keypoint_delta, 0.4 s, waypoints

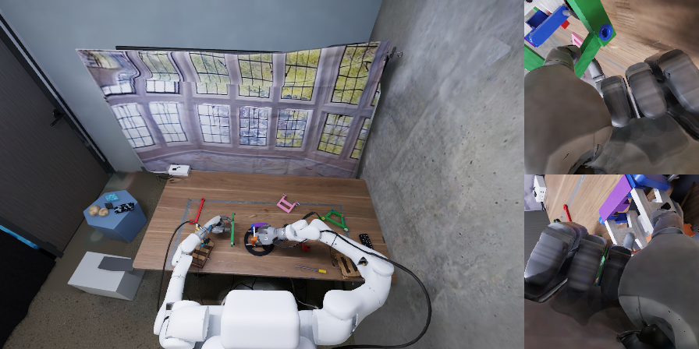R 37 1158 558, -5 70 71, 100 -1 8, 31, tips -54 -148 232, -51 -188 232, -23 -147 130, -4 -151 127, 16 -156 123. L -154 1198 622, 84 53 -6, -10 26 96, 14, tips -65 154 221, -65 176 221, -30 149 127, -9 149 125, 11 154 120. Camera 1293, 1 76 65, 100 -1 0

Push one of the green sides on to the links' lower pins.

R500500500505499500496499500t500500500i500500500r500500500 L524521482512479490509485517t500500500i500500500
